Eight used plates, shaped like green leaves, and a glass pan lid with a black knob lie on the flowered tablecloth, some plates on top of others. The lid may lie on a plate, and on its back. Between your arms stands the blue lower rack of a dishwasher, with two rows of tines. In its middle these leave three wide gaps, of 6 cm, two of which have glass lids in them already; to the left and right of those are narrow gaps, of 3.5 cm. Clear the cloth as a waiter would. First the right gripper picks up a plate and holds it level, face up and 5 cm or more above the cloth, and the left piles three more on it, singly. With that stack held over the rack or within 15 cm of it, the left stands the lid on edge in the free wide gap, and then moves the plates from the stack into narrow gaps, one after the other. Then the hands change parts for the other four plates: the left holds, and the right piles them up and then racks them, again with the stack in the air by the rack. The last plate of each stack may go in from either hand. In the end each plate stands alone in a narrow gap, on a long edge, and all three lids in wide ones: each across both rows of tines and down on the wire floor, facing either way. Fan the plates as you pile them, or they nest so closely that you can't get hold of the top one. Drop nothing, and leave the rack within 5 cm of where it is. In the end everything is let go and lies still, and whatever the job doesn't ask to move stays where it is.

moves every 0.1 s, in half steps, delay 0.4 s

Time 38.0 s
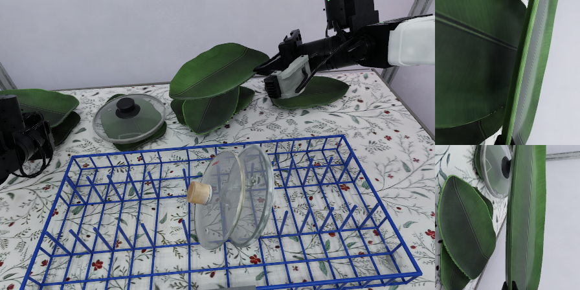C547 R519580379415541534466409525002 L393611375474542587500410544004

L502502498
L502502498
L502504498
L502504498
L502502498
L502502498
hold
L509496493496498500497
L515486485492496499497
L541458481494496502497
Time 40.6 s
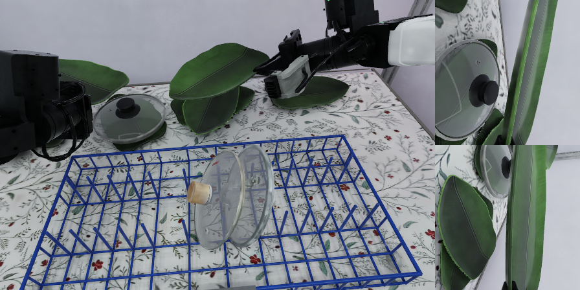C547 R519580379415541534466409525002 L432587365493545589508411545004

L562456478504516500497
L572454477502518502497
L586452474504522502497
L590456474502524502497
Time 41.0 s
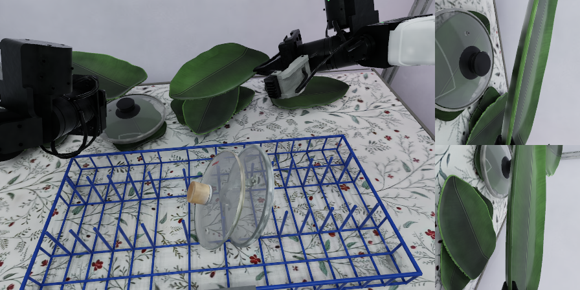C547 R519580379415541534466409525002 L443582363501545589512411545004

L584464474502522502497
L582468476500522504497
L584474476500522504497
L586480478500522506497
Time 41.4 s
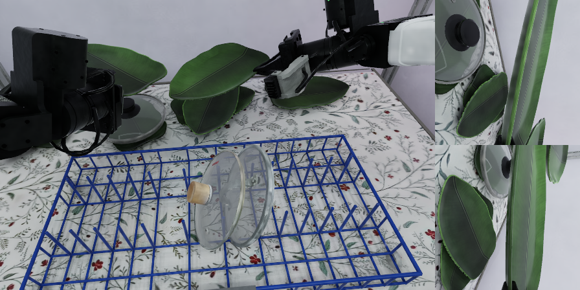C547 R519580379415541534466409525002 L455578360510545589515411543004

L590492480500520506497
L588508482499518508497
L581518486497514510497
L561520488497510510497
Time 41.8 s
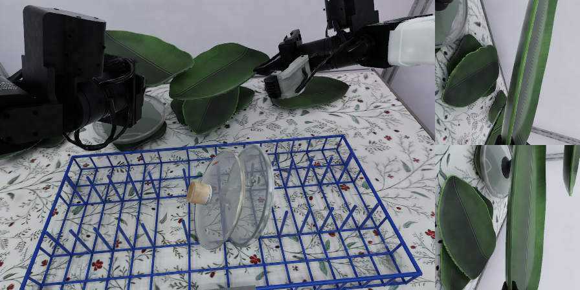C547 R519580379415541534466409525002 L468570356521542588517410539004

L549520493497508508497
L536520497499504508497
L532522498500502506497
L530524498499502508497
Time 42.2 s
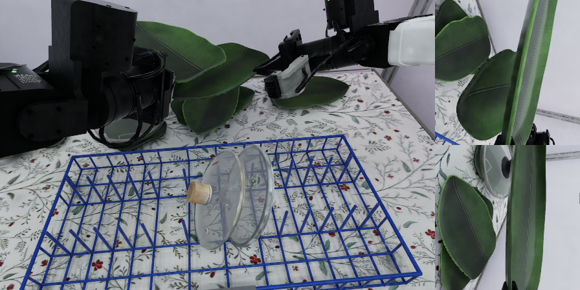C547 R519580379415541534466409525002 L482567353530541586520409537004

L526524500499500508497
L520520501500498506497
L516516503502498506497
L514516503502496506497
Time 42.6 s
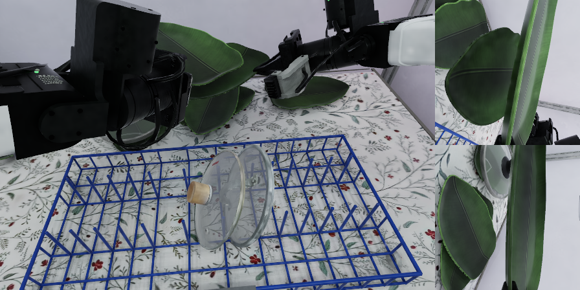C547 R519580379415541534466409525002 L488568351533542585522409536004

L516518503502496504497
L512516505502496504497
L506516504
L501512508502496504497
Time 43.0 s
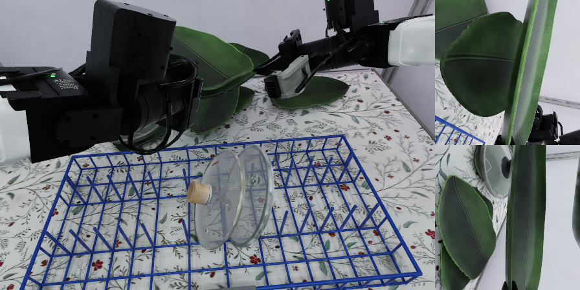C547 R519580379415541534466409525002 L492569350534542584523410536004

L499510508502496504497
L499510508502496504497
L499510508502496504497
L499510508
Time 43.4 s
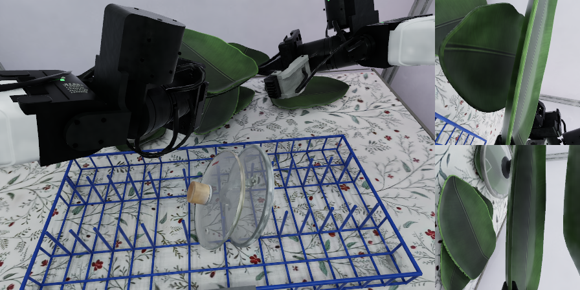C547 R519580379415541534466409525002 L494570350534543584524410536004

L500506504
hold
L500496500
L500494500
L502494500
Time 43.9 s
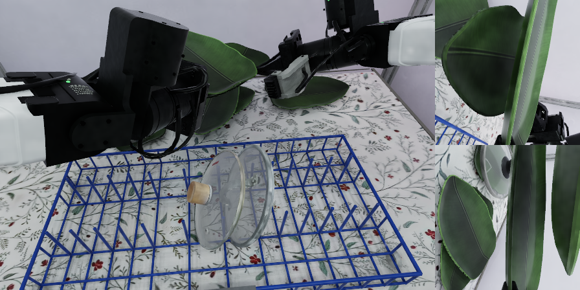C547 R519580379415541534466409525002 L493572351533543584525410536004

L502494500
L502494500
L502494500
L500496500
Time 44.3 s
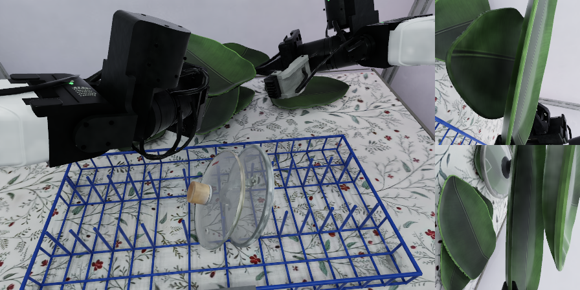C547 R519580379415541534466409525002 L493572351532543584525410536004

hold
hold
hold
hold
hold
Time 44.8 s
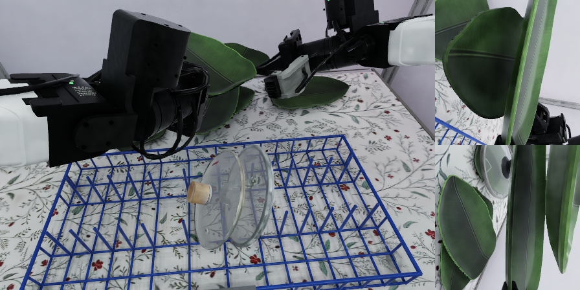C547 R519580379415541534466409525002 L493572351532543585525410536004

L500508498499498492497
L502516496497498486497
L502520496495498480497
L500532494492496477497
L499546492489498481497
L498548494491498483497
L496556494493500489497
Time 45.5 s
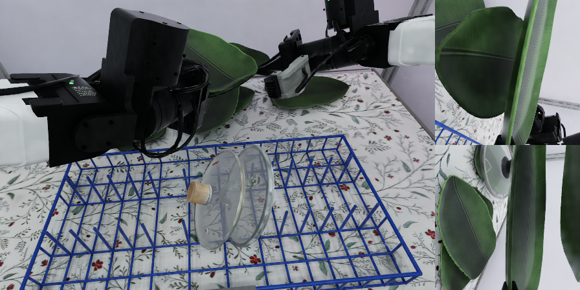C547 R519580379415541534466409525002 L494570351533540586521408534004

L496562494492500495497
L496550496492500499497
L498538500492500501497
L498532498492500501497
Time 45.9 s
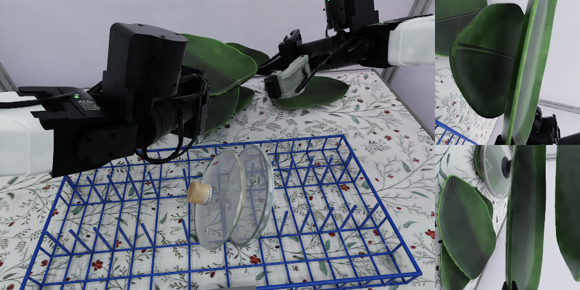C547 R519580379415541534466409525002 L494573351534538586514408536004

L498530498492500501497
L498528498492500501539
L498528498492500501539
L496528498492500501531
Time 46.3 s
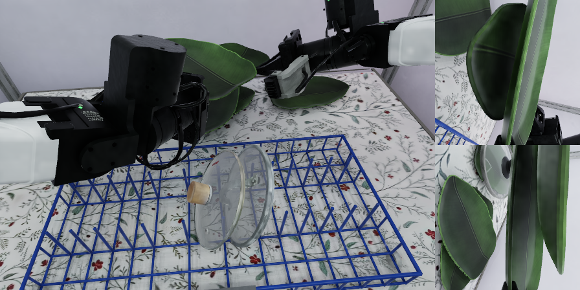C547 R519580379415541534466409525002 L494575351535538586513407536004

R498496502 L496530498492500503500
R498494502 L494532496490500503500
R498494502 L494534496490500505500
R500494504 L485520479492498503500
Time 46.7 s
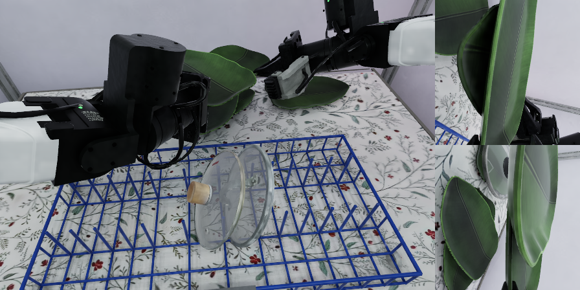C547 R519581379416542534466410526002 L494574351535537586512407535041

R500494504 L475506462494496502500
R500494504 L460502439492498501500
R498494502 L446500418492502501500
R498496502 L423504434490502501500
L407514457490500503500
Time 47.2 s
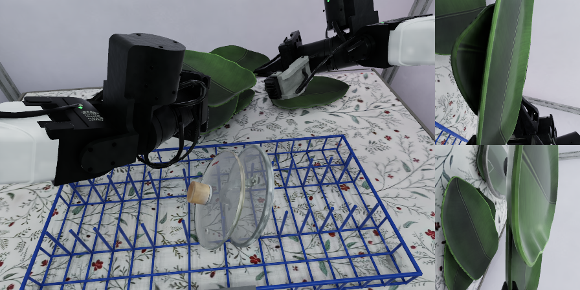C547 R519581379416542534466410526002 L494573351535536587512407534042

L397530479488498505500
L392550490483492509500
L388562494481486511500
L392564492481484509500
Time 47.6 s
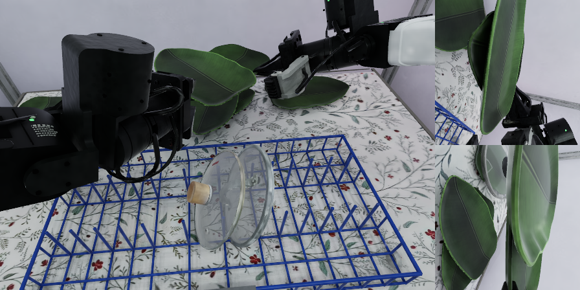C547 R519581379415541534466409525002 L488567342536533587510406532042

L413566488481486509500
L409568487479480509494
L405570489479476507494
L391578488477470506500
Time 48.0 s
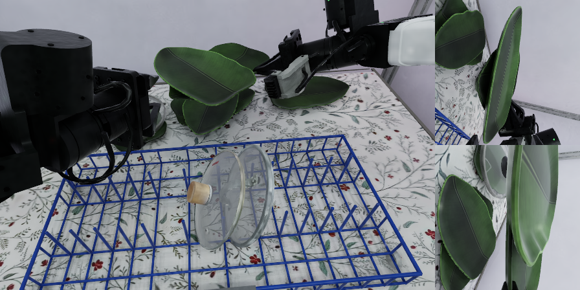C547 R519580379415541534466409525002 L474566342532533589507406532042

L399578489477472508500
L399578489475470506500
L397582487475468506500
L385590484473466506500
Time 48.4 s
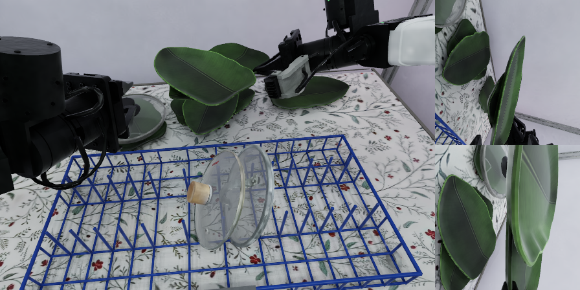C547 R519580379415541534466409525002 L463568342524534591505406534037

L401586483475470506500
L401586483475470506500
L401586481478470504500
L389592482476466502500
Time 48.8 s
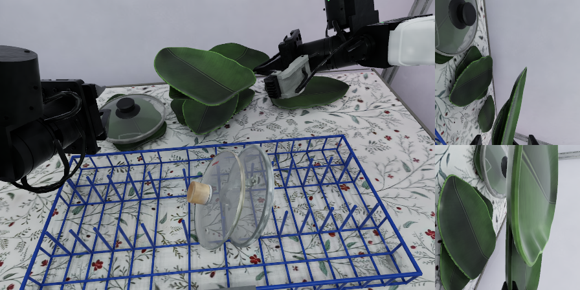C547 R519580379415541534466409525002 L451570343512535593499407536037

L381596483476464502500
L387594484478464500500
L391598482478464502500
L417588480478472502500
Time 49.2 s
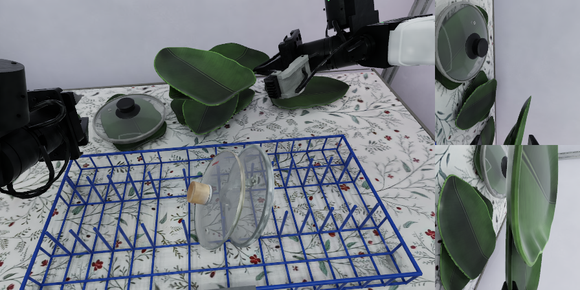C547 R519580379415541534466409525002 L439575343500538592495408538037

L417590480478472500500
L413598482478470500500
L397614481476466500500
L415608478474472502500
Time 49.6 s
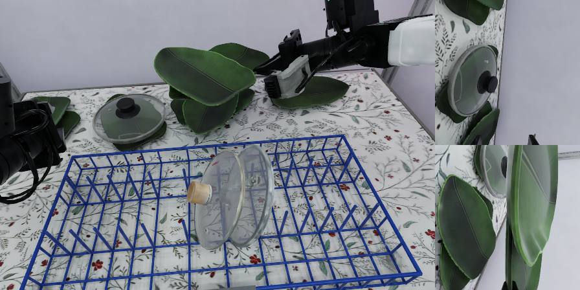C547 R519580379415541534466409525002 L425581344486541590488409540037

L419604478476474500500
L419600480478476500500
L407606481478472498500
L397618481476474500500
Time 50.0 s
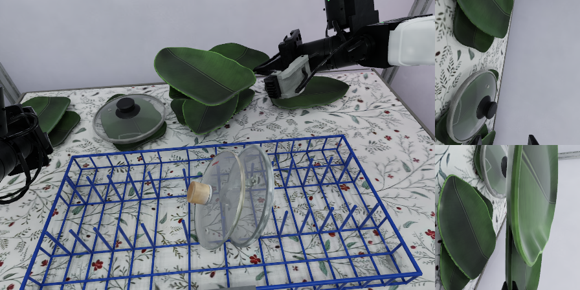C547 R519580379415541534466409525002 L414586345475542587481410539037

L403616479476480500500
L413608478478486500500
L437594477480494499500
L453588481478498498500
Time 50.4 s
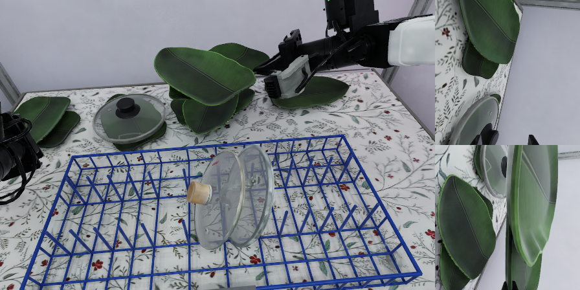C547 R519580379415541534466409525002 L404592347466544583476410538037

L467586484478500498500
L469586486476500500500
L471586484474500500500
L475576482476500498500
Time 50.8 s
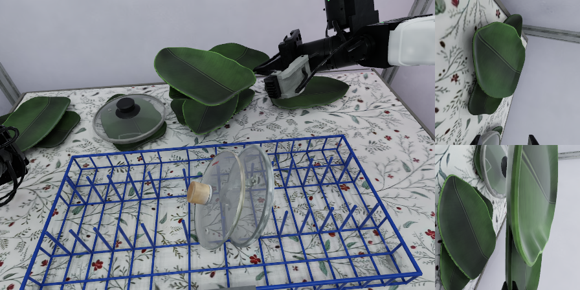C547 R519580379415541534466409525002 L391599348458545579473411536037

L477566484478500498500
L481562485478500496500
L481560487480500497500
L481560489480500497500
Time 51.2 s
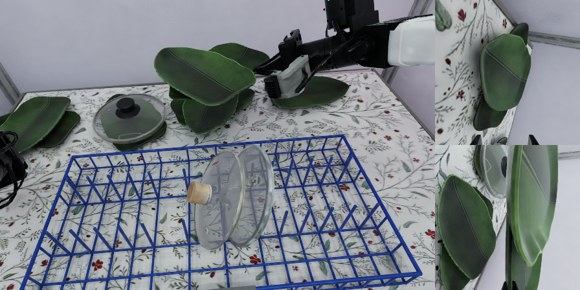C547 R519580379415541534466409525002 L387605349456547577473412538037

L483558487480500499500
L487554485480500497500
L491550481480502497500
L493546479482502497500
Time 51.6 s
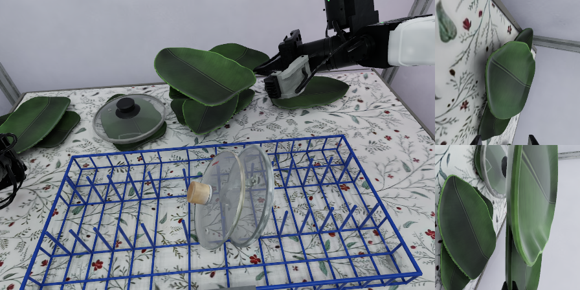C547 R519580379415541534466409525002 L385607350456548576473412539037

L491548479482500497500
L492548477482500497500
L494546477482500497500
L497540480484500497500
